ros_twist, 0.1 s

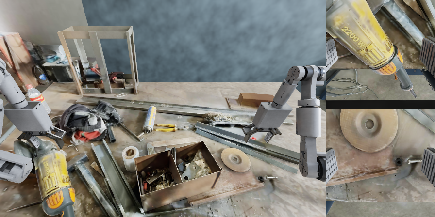R 501 -406 185, 0 1 -100, 2 -100 -1, 81. L 424 430 241, -1 1 -100, 1 -100 -1, 81. Base. Camera 57 0 725, 78 0 -63, 0 -100 0

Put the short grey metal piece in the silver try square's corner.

right_twist: {linear: {x: 0.000, y: 0.000, z: 0.000}, angular: {x: 0.00, y: 0.00, z: 0.00}}
right_gripper: {position: 0.081}
left_twist: {linear: {x: 0.000, y: 0.000, z: 0.000}, angular: {x: 0.00, y: 0.00, z: 0.00}}
left_gripper: {position: 0.081}
cmd_vel: {linear: {x: 0.051, y: 0.003}, angular: {z: 0.00}}
